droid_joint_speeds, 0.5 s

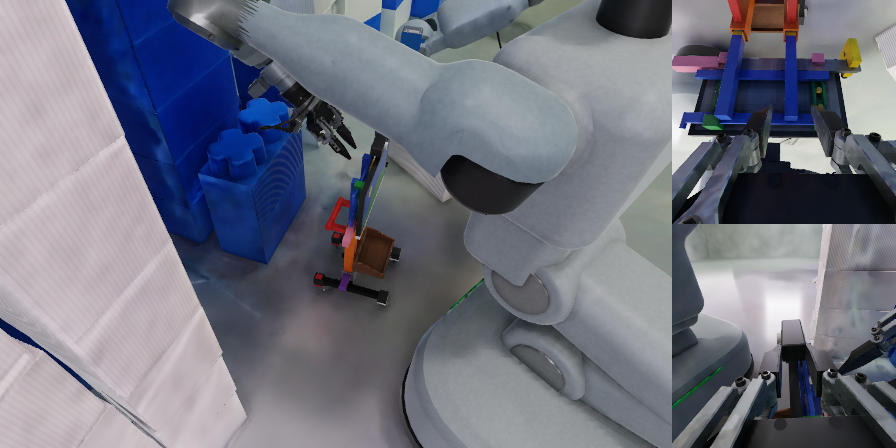R joints 24 46 -86 88 72 26 -68, 332 15 463, -48 84 -25, 87 50 3, 24. L joints -45 -69 108 -72 117 36 -77, 392 48 409, -58 -34 -74, 52 -86 -2, 40. Camera -143 566 1000, 50 -44 -75, -66 -75 0

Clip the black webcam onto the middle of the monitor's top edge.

[0.00, 0.00, 0.00, 0.00, 0.00, 0.00, 0.00, 1.00, 0.12, 0.04, -0.14, 0.06, 0.07, 0.02, -0.08, 0.60]
